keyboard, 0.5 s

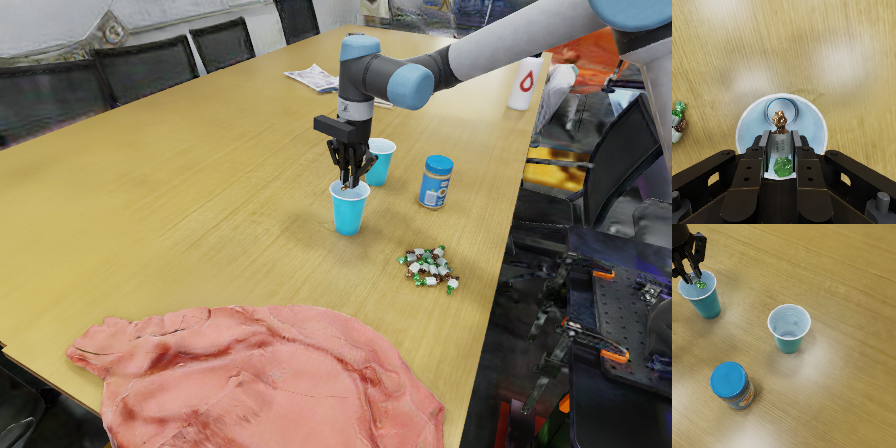R 52 479 825, -1 100 0, -76 -1 65, 18. Camera 628, 3 59 80, 100 -4 0

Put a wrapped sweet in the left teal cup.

> f17 z13
